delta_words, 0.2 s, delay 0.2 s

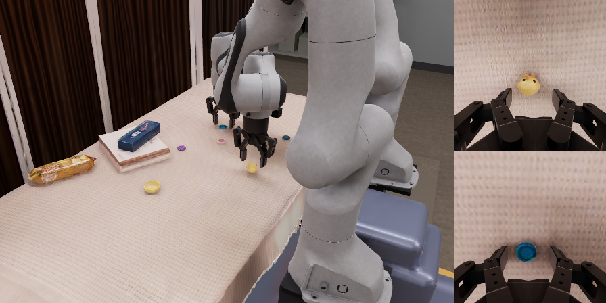R -7 693 1407, 1 100 0, 89 0 -45, 56. L 85 663 1091, -2 100 -1, 83 1 -55, 58. Camera 715, 0 50 86, 100 -1 0

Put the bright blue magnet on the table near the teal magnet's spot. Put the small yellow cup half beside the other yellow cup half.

R left 4 tipaway 0 L left 1 down 17 away 7 tipright 1
